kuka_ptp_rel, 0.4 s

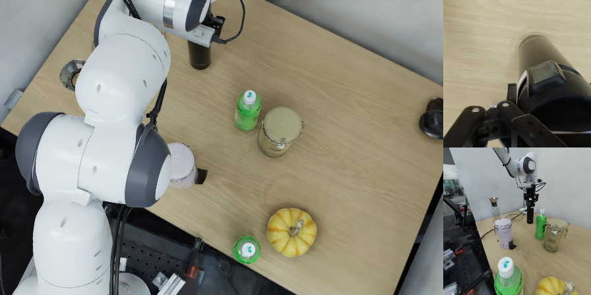R joints 5 34 0 -91 0 127 5, 694 62 180, 0 0 -100, 3 100 0, 67. Camera 181 -193 1230, 23 8 -97, 35 -94 0

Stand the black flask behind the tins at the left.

PTP_REL {A1 -0.05, A2 0.18, A3 0.08, A4 0.41, A5 -0.04, A6 -0.53, A7 0.06}
GRIP(88.3)
